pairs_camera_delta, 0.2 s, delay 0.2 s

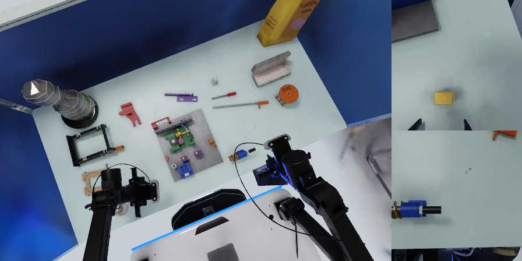R 253 84 770, -17 -30 94, 93 -36 5, 21. L -177 223 890, 49 7 87, 12 98 -14, 30. Camera 968, 0 -15 -99

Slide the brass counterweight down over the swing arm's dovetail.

R: position x=+0 y=+0 z=+0 grip=-1 | L: position x=+11 y=+0 z=+21 rotation rx=-0.4 ry=+0.1 rz=-0.2 grip=+1
